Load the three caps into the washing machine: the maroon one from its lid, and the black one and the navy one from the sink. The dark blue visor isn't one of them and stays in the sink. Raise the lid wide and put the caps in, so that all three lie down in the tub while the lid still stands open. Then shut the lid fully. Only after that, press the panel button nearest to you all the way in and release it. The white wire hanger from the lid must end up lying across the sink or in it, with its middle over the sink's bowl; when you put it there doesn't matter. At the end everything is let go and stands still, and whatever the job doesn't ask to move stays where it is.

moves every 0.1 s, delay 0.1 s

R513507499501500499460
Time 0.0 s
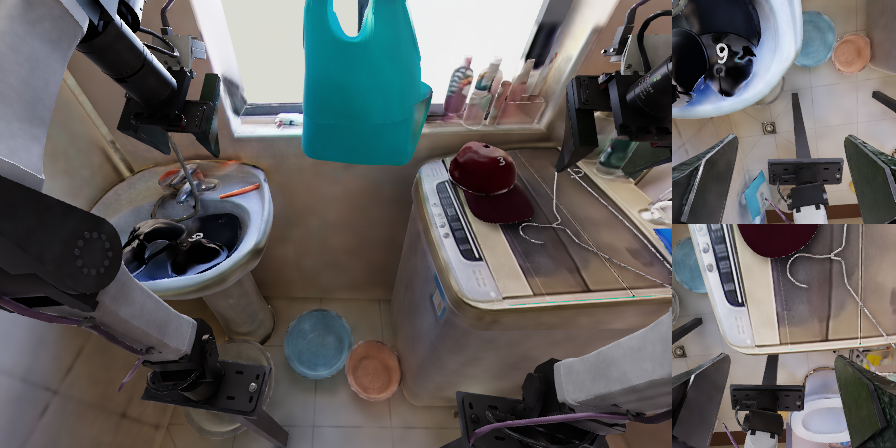C546 R594564335507588547599499486087 L435565356507586550599501485087

R526514498502500498460
R537520498503499498461
R538517498507497497486
R536512500510494496491
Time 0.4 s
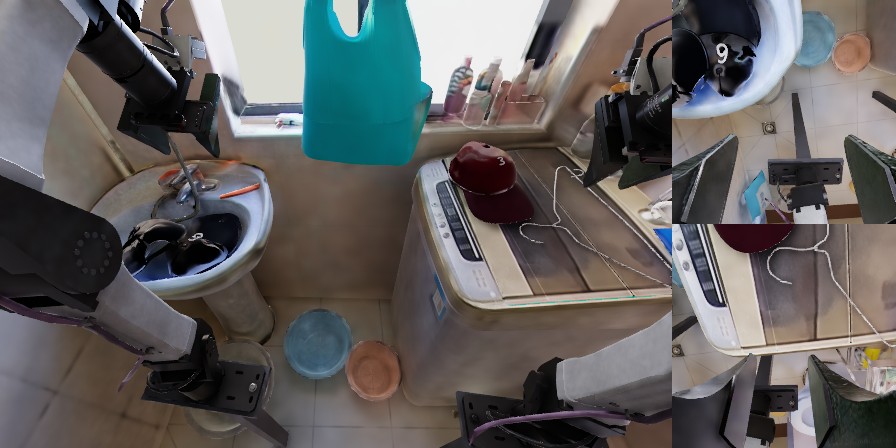C546 R603571333509590543598499482039 L435565356507586550599501485087

R534510501511493495500
R534510501511493494500
R534513501511493494500
R534514501510493494500
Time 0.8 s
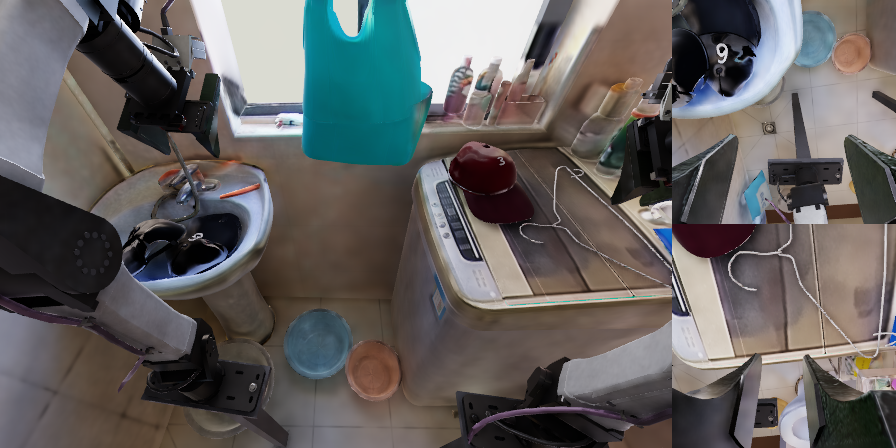C546 R616579331510588547598498483034 L435565356507586550599501485087

R534513501511493494500
R534512501511492493500
R535515501511493493500
R535516500511493493500
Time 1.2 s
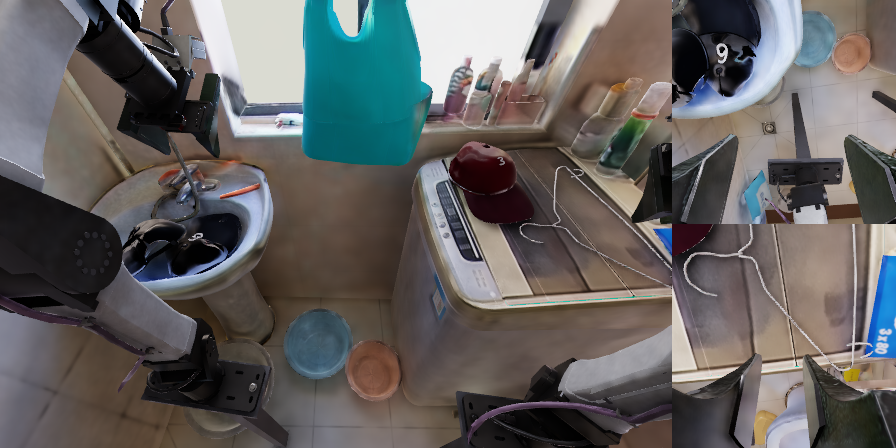C546 R627586328513584552599495484034 L435565356507586550599501485087

R535518500510493493500
R533518501510493494500
R524514504508493496500
R520513504507493496500
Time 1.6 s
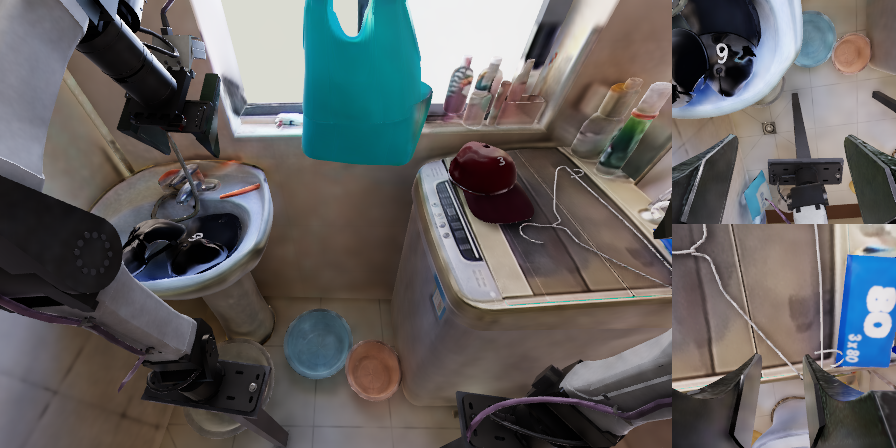C546 R638592325516580558598491484034 L435565356507586550599501485087

R516511504507494497500
R515512502506495497500
R513511502505495498500
R511510503505496499500
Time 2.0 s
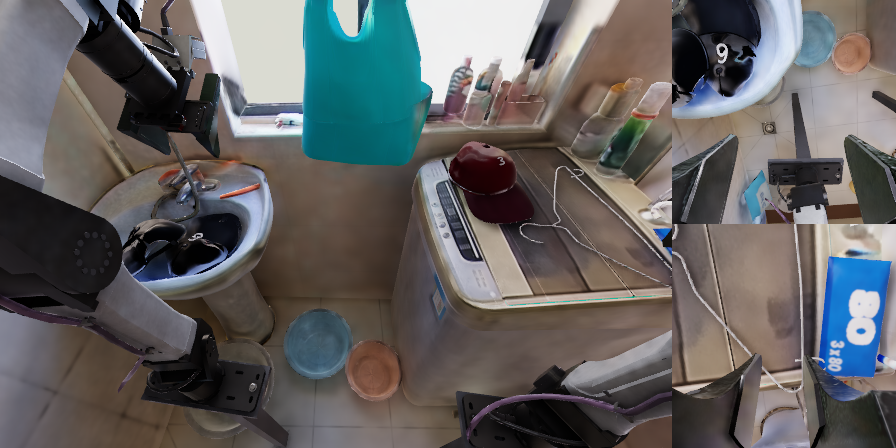C546 R644596324518577561598488486034 L435565356507586550599501485087

R509508503505496499500
R507508502504496499500
R506508502504496500500
R505508502503497500500
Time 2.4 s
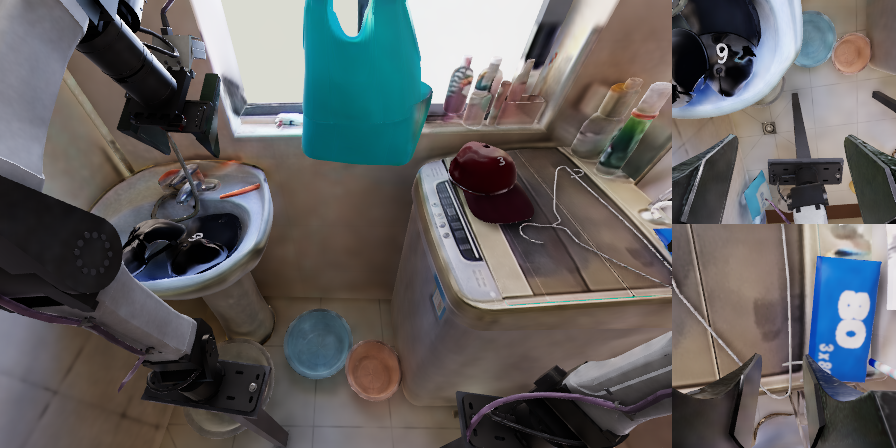C546 R647598323518575563598487487034 L435565356507586550599501485087

R505508502503497500500
R502507502503497501500
R501505503503497501500
R499504503503497501500
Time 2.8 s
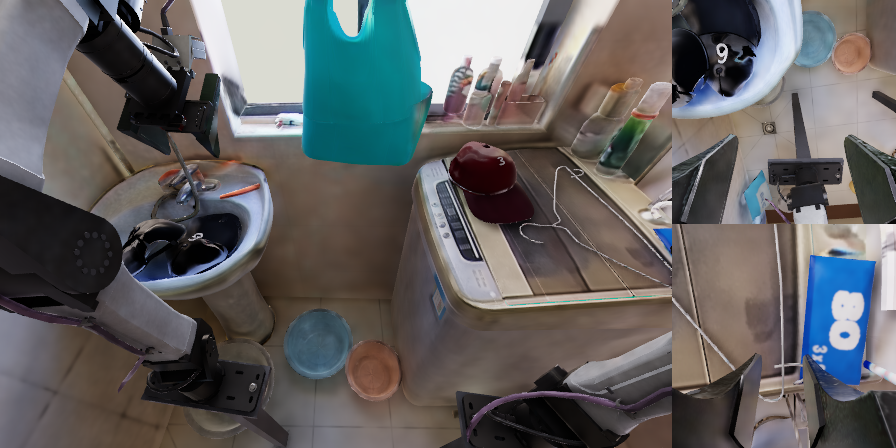C546 R649599323519575564598486488034 L435565356507586550599501485087

R498504503502497501500
R498504503502498502500
R498504503502498502500
R498503502
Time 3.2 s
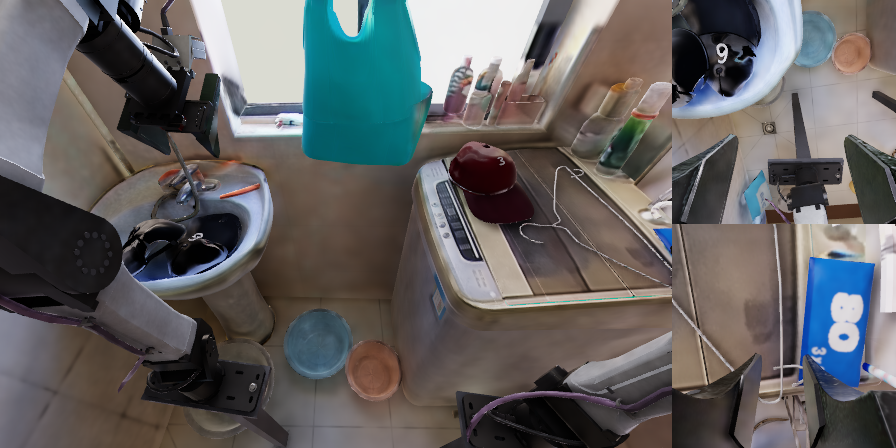C546 R649599323518574565598486488034 L435565356507586550599501485087

R498503501
hold
hold
hold
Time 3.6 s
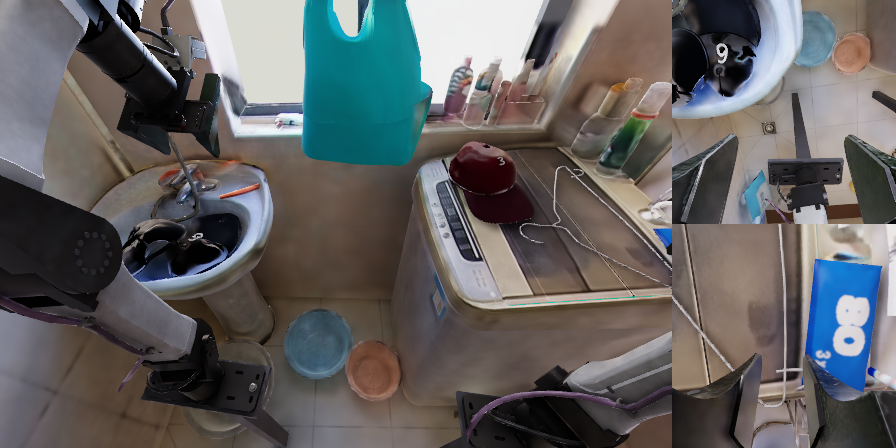C546 R649600324516573566599487489034 L435565356507586550599501485087

hold
hold
R503509503499500499500
R505517505
R506523507498500499500
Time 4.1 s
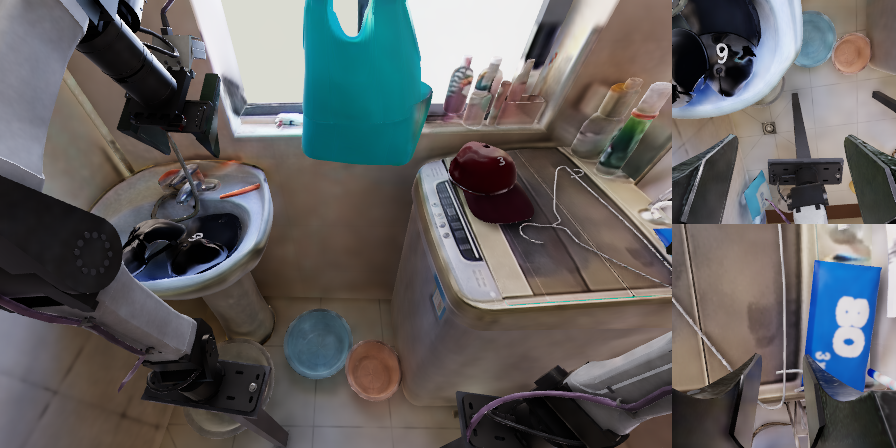C546 R649601324517573566599487490034 L435565356507586550599501485087

R506521507
R507514507498501498500
R506507506498501497500
R504505505498501498500
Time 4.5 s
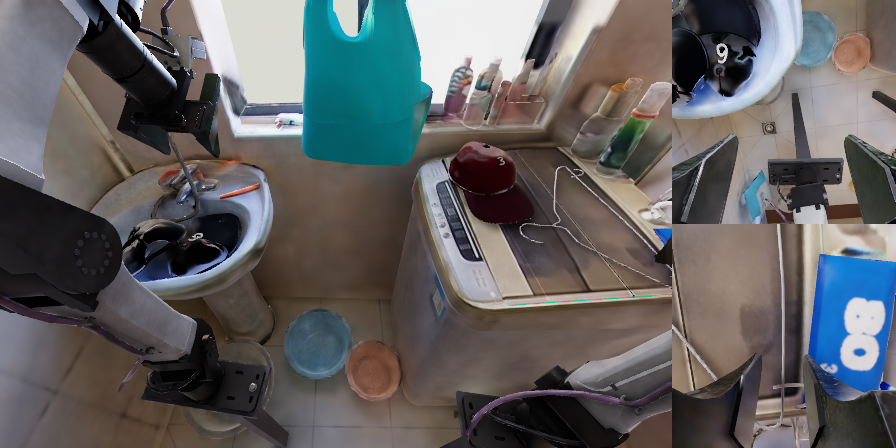C546 R650608325515574566599488490034 L435565356507586550599501485087

R503507503498501498500
R501510503497502499500
R501511503497502499500
R501511504497502499500
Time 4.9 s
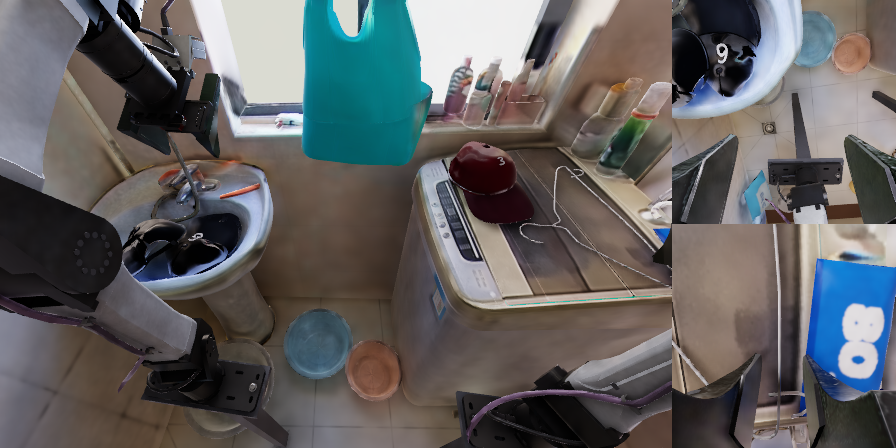C546 R651610326516573566599487490034 L435565356507586550599501485087

R502510503
R502507502498502499482
R501505501498502500482
R500505500497502501488
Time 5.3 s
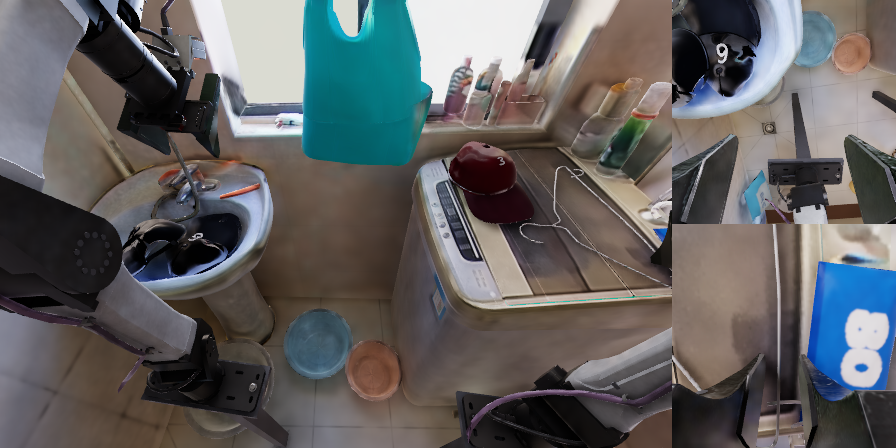C546 R651611327517573566599486491023 L435565356507586550599501485087

R499505500497502501500
R499505500497502501500
R499505500497502501500
R499505500497502501500
R499505499497502501500
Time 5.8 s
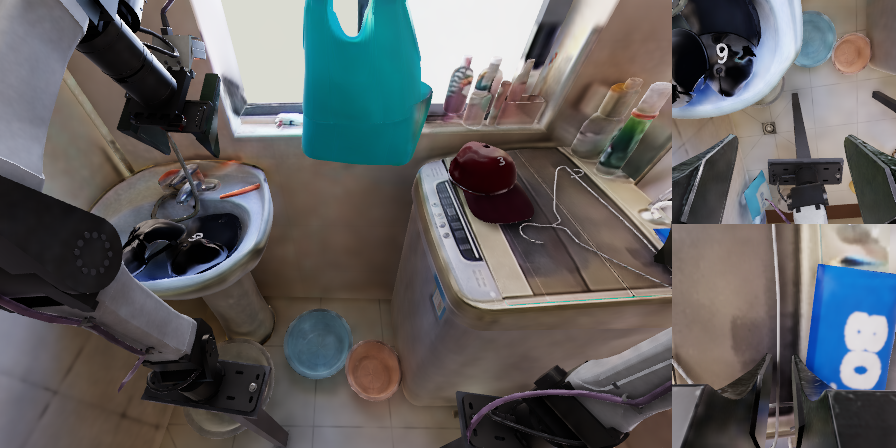C546 R652611327517573566598485491017 L435565356507586550599501485087

R499505498498502501500
R499504497
R498505497
R498505497
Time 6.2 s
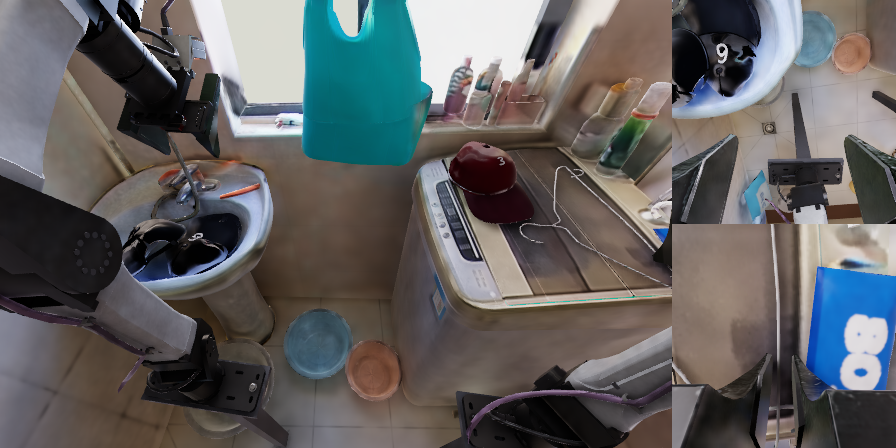C546 R652611328518573566598485490017 L435565356507586550599501485087

R498505497
R498504497
R498504498
R498504497
R498504498
R498504498
R498504497
R498506497498500501484
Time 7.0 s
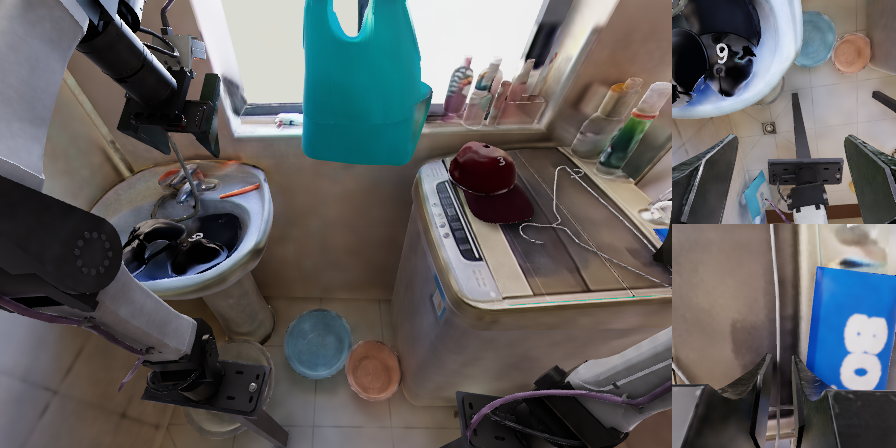C546 R652611328518573566598485490017 L435565356507586550599501485087

R498507498498500501484
R499507497498500501493
R499506497
R499506497
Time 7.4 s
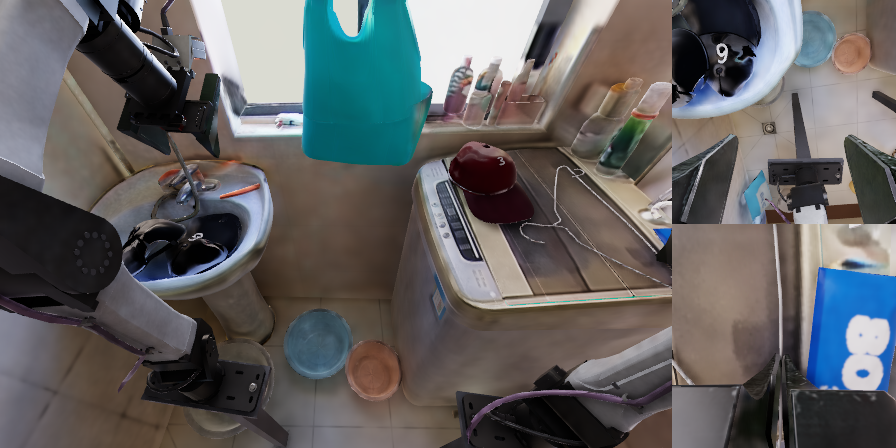C546 R651611328518573566598485490003 L435565356507586550599501485087

R499506497
R499507497
R499506497
R499501491
R500495485
R500483477
R499470472
R499457466
R499444468
R498447480503498496498
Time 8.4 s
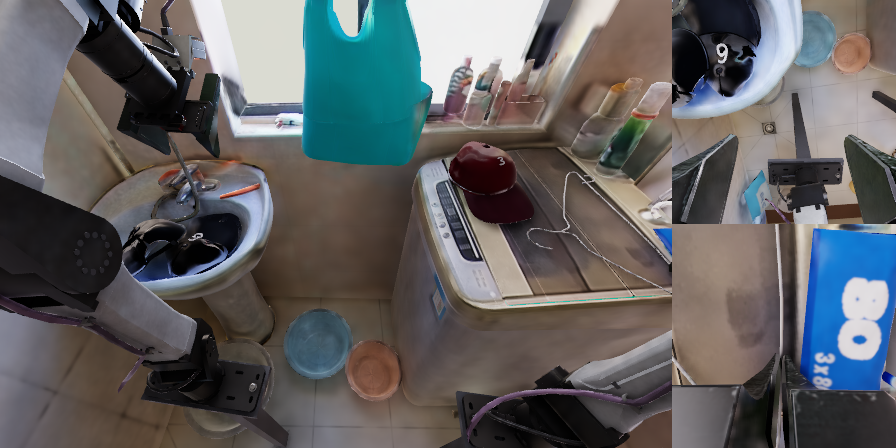C546 R652610320515578561599490488003 L435565356507586550599501485087

R497454492505496494498
R495463500506495494498
R498467503506496494498
R501466505507496493498
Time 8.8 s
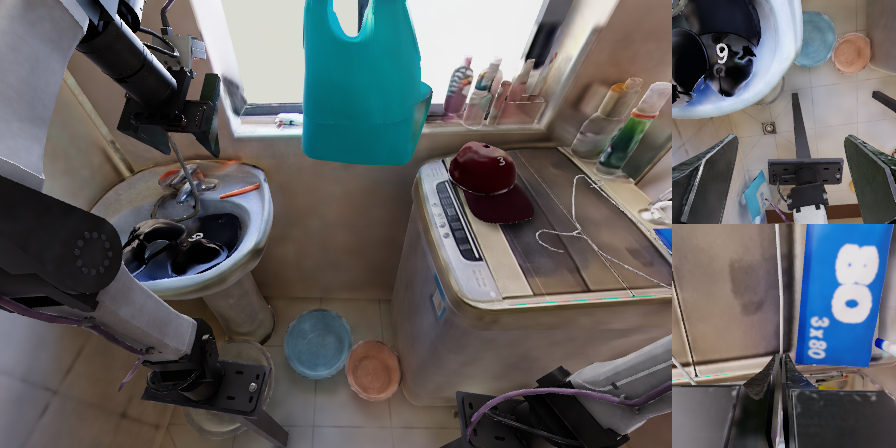C546 R651606315514580559599492487003 L435565356507586550599501485087

R502465506508496492498
R502468506508497493498
R501477505506498495498
R500489503504498498498
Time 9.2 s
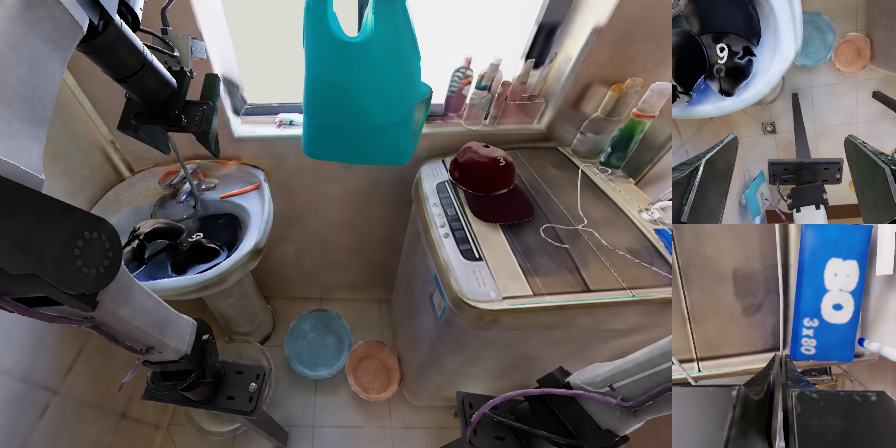C546 R651599316517576562598486489003 L435565356507586550599501485087

hold
R499503500
R500503500
R500504500
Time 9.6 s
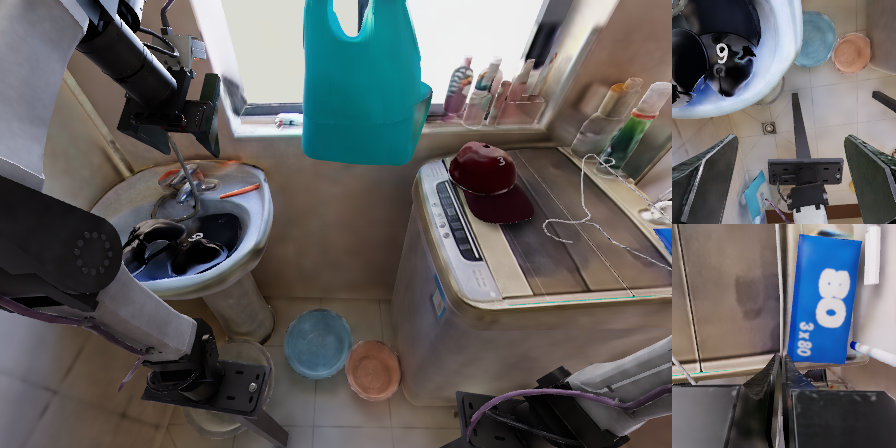C546 R651597317517574565598485490003 L435565356507586550599501485087

R500504500
R501504500
R501504500
R500503500
R500504500
R500503500
R487497501500499501498
R473491502500497502498 L499500500
R460485503500496502498
R464483503501496501498
R460482503501496501498 L499499500
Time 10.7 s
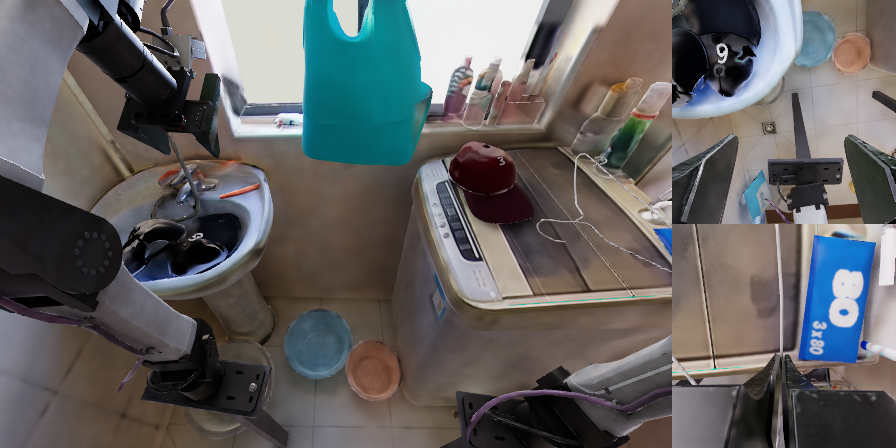C546 R646595317516574565599486493003 L435565356507586550599501485087

R458485501501497503498
R450487502500496505498 L498499500501499500500
R460489501500497504498 L498499500
R460489500500497504498 L498499500
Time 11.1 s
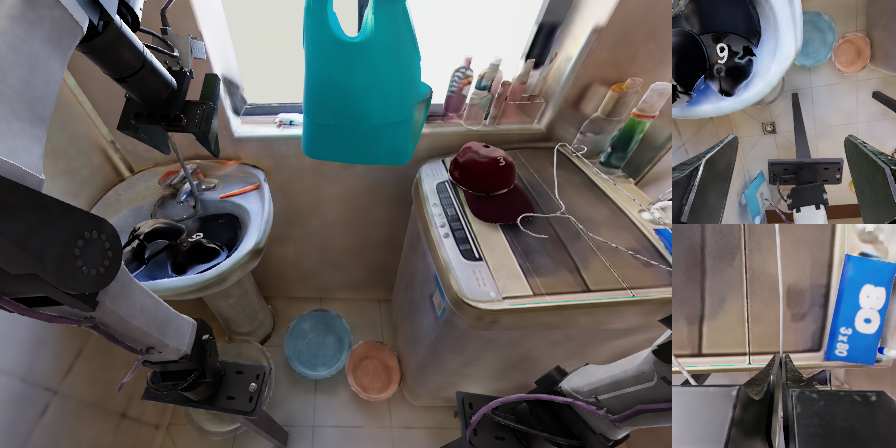C546 R635589318513573567599484498003 L435565356507586550599501486087

R457492499500497505498 L499498500
R450491499500496505498 L499498500
R460491498500498504498
R460494497499498503498 L499498500
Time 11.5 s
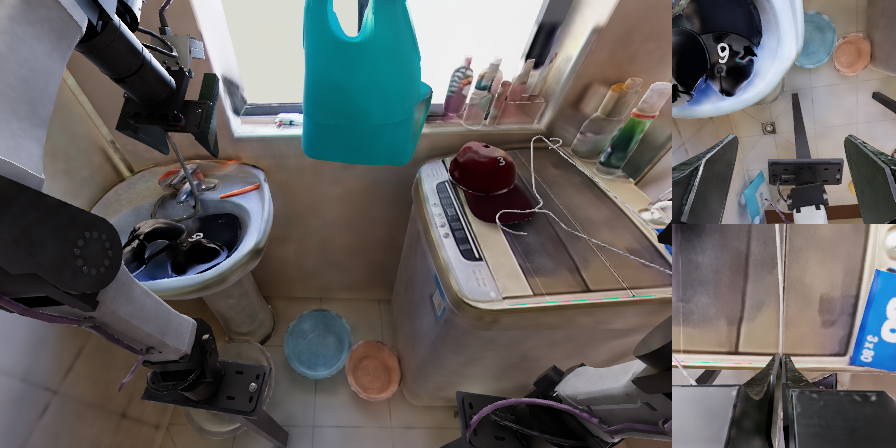C546 R624585319508572569599485504003 L434565356507586550599501486087

R458498496497498504498 L499498500
R450500496496496504498 L499498500
R464499494496499503498 L499498500
R465503492495500502498 L500498500501500500500
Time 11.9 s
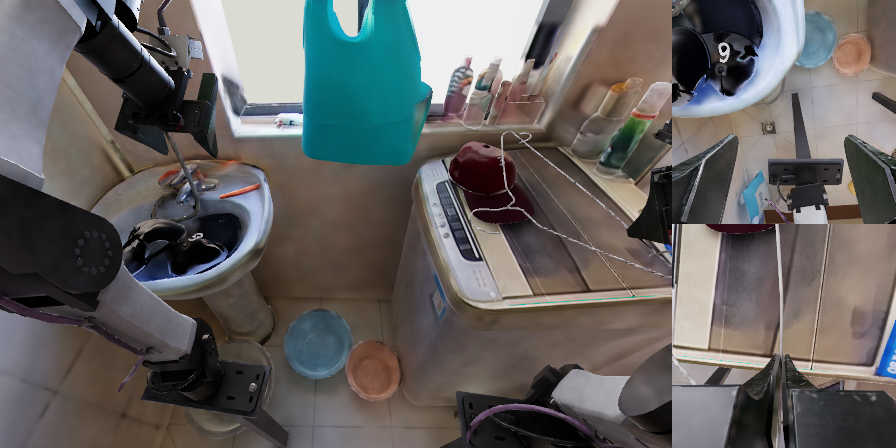C546 R611583321502572570598487511003 L434565356506586550599501487087

R464507491494500502498 L500497500
R456509491493497502498 L499497500
R468505491494500501498 L499497500
R471506491494501500498 L499497500502499500500
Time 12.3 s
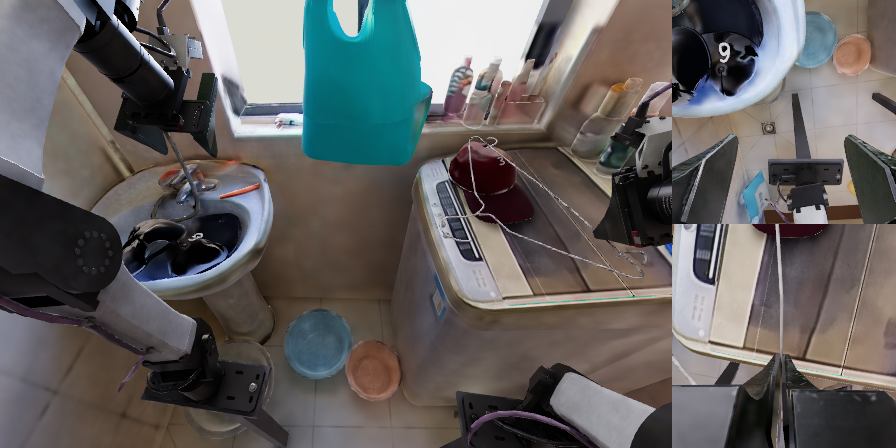C546 R598583321495574567597488519003 L433565356506586550599501487087

R469510491493500500498 L500497500
R461512491492498500498 L500497500
R473509491494501500498 L500498499
R475509494494502500498 L499498499
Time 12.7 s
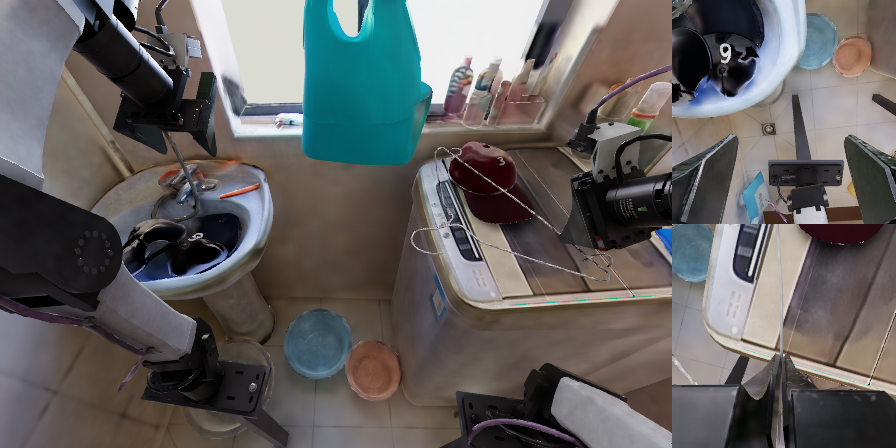C546 R585585320489577563595490529003 L433564356506586551599501487087

R473510496494502500498 L499498499
R465512499494499499498
R477508499496502499498
R480506503498505498498 L499500500
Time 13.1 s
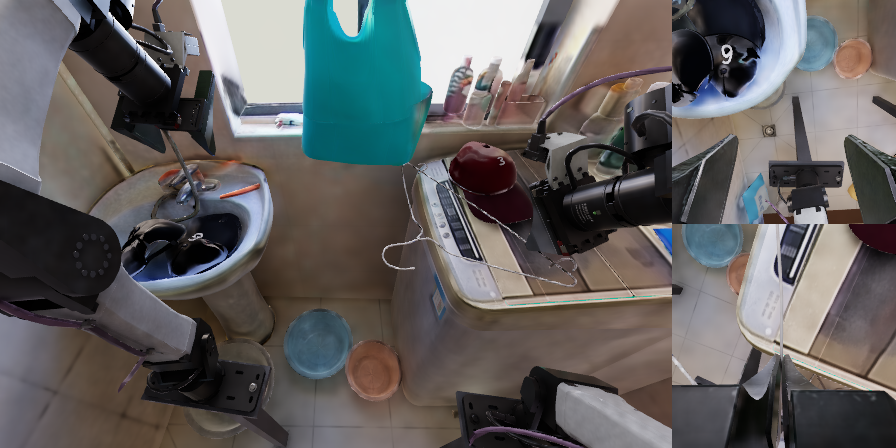C546 R573589320482581556592494538003 L433564356506585552599501487087

R478505508499505498498
R468508512499502498498
R479506513500504498498 L499500500501500500500
R480506517501505498498 L499499500
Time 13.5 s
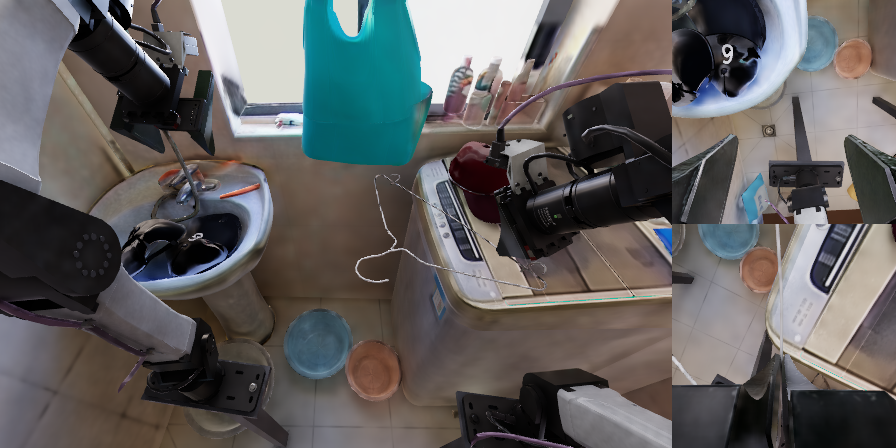C546 R562590319479583552590496544003 L433564356505585552599501488087

R476507519502505498498
R466507520502502498498
R475504517503504498498
R476503519504506498498 L500500500
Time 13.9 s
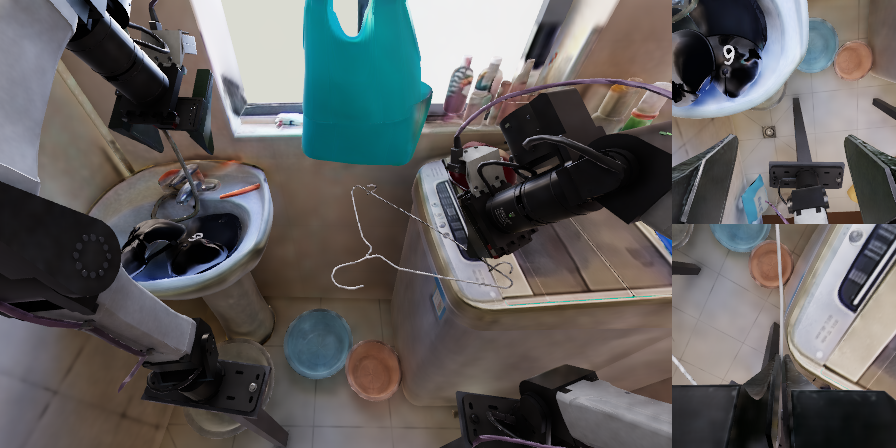C546 R552594322477586546587497548003 L432563356505585553599501488087

R473502521505506499498 L499500500500499500500
R463502523505503499498
R472498522506504500498
R471495524507505500498
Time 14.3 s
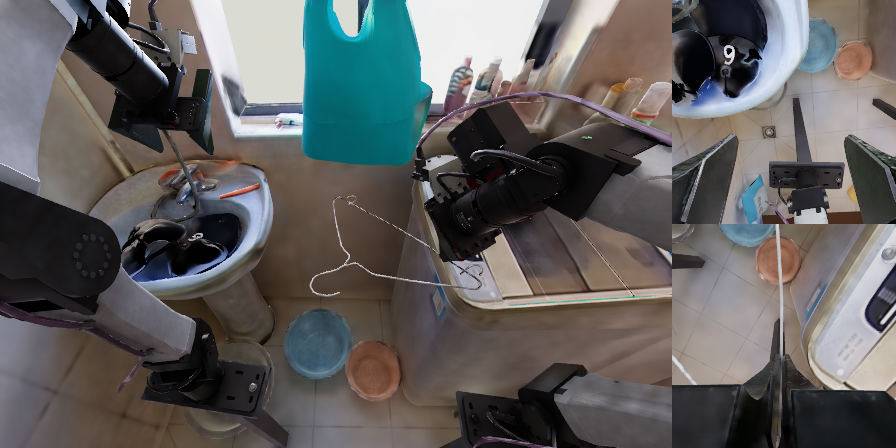C546 R542599323478588541586497551003 L432563356505585553599501489087

R467492526508505501498 L499499500
R458494527508503501498
R468495523507504501498
R469495524508505501498 L499499500
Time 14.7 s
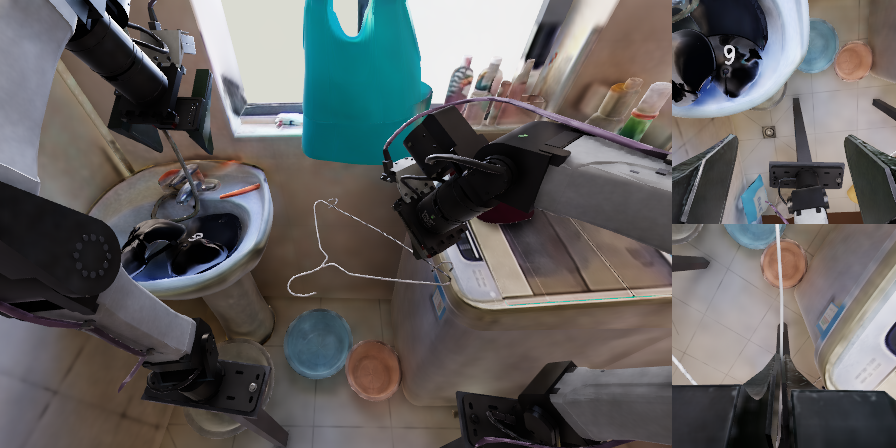C546 R532601326478589540584497553003 L432563356505585553599501489087

R466494526508505501498 L499499500501499500500
R457496528508503501498 L498499500
R467496524508504501498
R468496525508504502498
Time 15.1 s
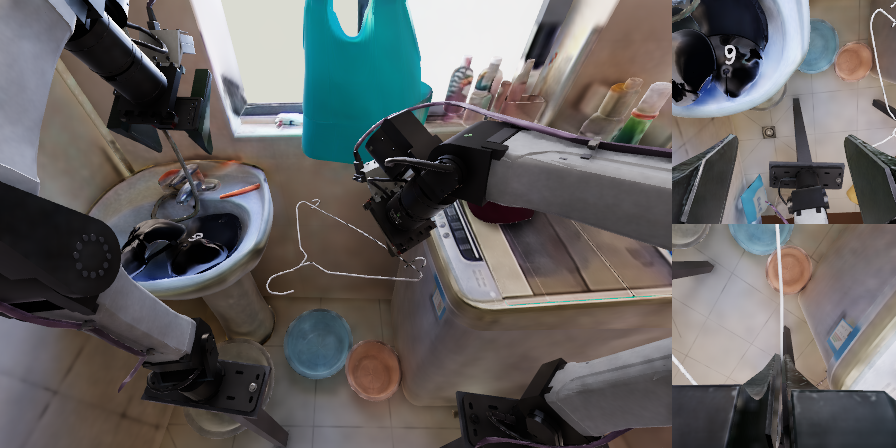C546 R522603330478589539583496555003 L432563356505585553599501489087

R465496527508505502498 L499499500
R456497531508504502498
R465497525508504502498
R467498525508504502498 L500499501
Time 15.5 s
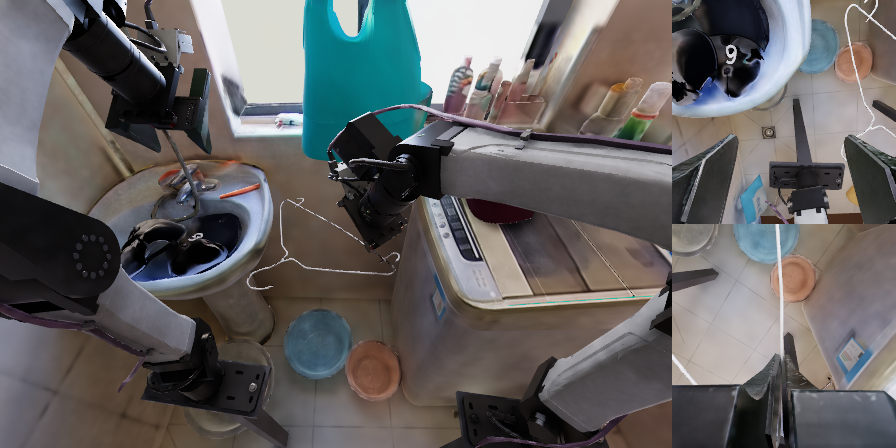C546 R511605335477589539583496556003 L432563356504585553599501490087

R465497527508504502498 L499499501
R456498532509504502498 L499499500501499500500
R465499526508504502498
R467500524508504502498
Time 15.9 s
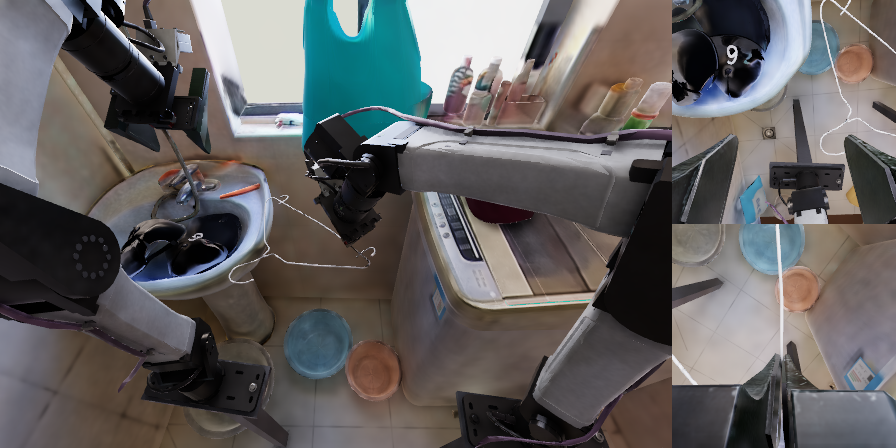C546 R501607340477589540582496557003 L431563356504584554599501490087

R466500526508504502498 L499500500
R457501531509504503498
R466501525508504503498
R467503524507504502498
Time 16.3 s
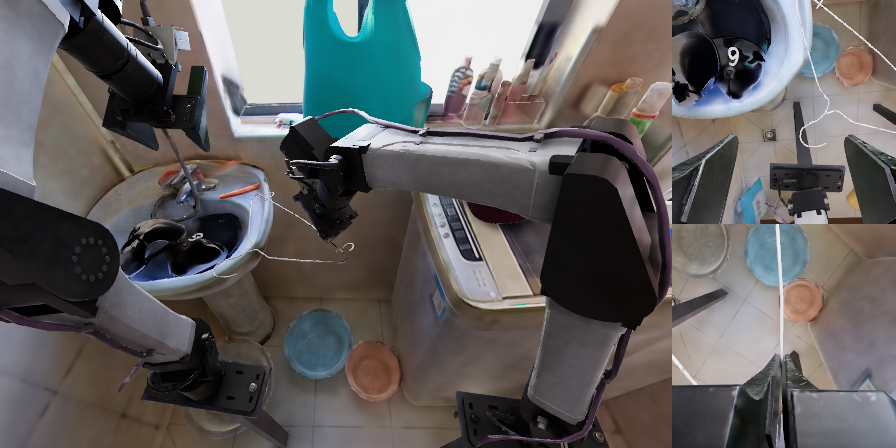C546 R491610345475588541582496557003 L431562356504584555600502490087

R465502527508504503498 L499501501
R457503531508503503498
R468505523507503502498
R468507522507503502498 L499500501
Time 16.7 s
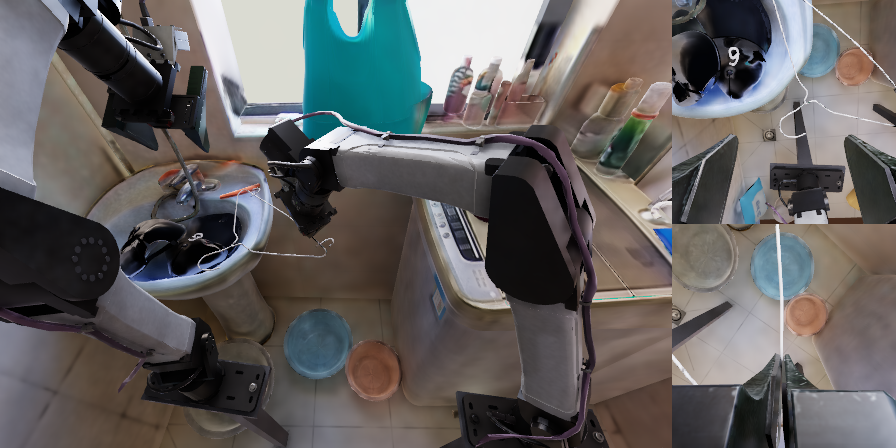C546 R481613351473586543582497558003 L431562356504584555600502491087

R466507523508504502498 L499500501500500500500
R458507529509503504498
R467506523507504503498
R469509522507503503498 L499500501
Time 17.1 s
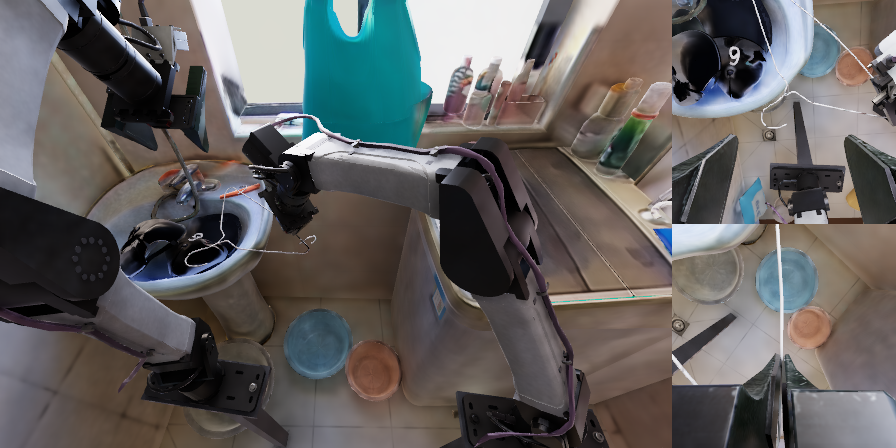C546 R472616356471585545581497559003 L431562356504584555600502491087

R466509524508503504498 L499500501501499500500
R459511526509503504498 L499499501
R467510520507503503498
R470515518507503503498
